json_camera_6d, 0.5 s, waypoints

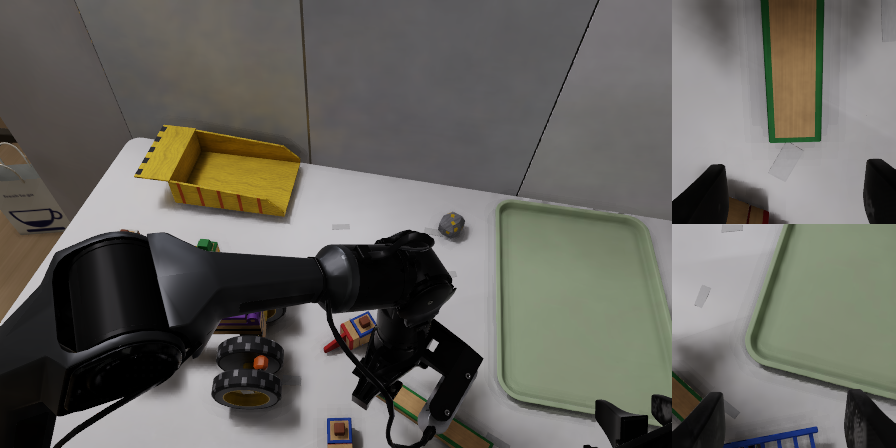R 279 175 472, -6 -10 99, 100 -7 5, 50. L 73 185 640, 0 62 78, -58 64 -50, 57. Camera 693, 0 -62 -78
{"right": {"position": [0.279, 0.175, 0.472], "rotation": [-0.064, -0.992, -0.107, 0.996, -0.069, 0.049], "gripper": 0.050}, "left": {"position": [0.073, 0.185, 0.640], "rotation": [0.813, 0.454, -0.364, -0.582, 0.640, -0.503], "gripper": 0.057}}

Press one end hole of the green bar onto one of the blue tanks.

{"right": {"position": [0.277, 0.173, 0.472], "rotation": [-0.068, -0.990, -0.127, 0.996, -0.075, 0.056], "gripper": 0.051}, "left": {"position": [0.074, 0.225, 0.688], "rotation": [0.817, 0.450, -0.361, -0.577, 0.642, -0.505], "gripper": 0.058}}
